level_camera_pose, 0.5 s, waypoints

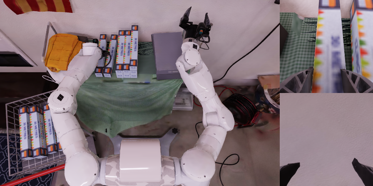R 272 644 671, 25 -16 95, 94 29 -20, 88. L -256 982 676, 0 83 56, 100 0 0, 37. Camera 1024, 0 93 38, 100 0 0
R568661418525484595594529480088 L436745419500583556600500500037

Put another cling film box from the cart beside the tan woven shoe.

L436746419500583556600500499057
